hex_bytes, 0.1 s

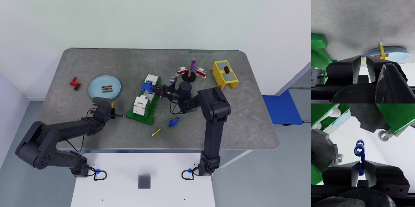R -4 776 570, -94 0 33, -27 -58 -77, 6. L -234 866 485, 5 66 75, -99 -6 13, 7. Camera 928, 2 85 52, 100 -2 0

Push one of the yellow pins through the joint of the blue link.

800800800800800800FFF7A17E780D8837B88BCFFF
